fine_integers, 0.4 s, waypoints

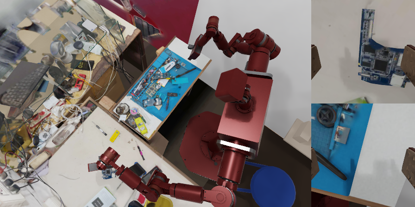R 333 -425 111, 24 0 -97, -2 -100 -1, 74. L 613 461 75, 22 6 -97, -84 -50 -22, 74. Camera 298 379 1438, 10 -28 -96, -94 -35 0
33287,-42471,11080,-31137,389,-3864,7400,61268,46141,7478,-25767,14808,-2381,7400

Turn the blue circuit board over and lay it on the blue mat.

33129,-42330,10980,-31143,394,-3840,7400,62545,49339,6289,-24795,15450,-2153,7400
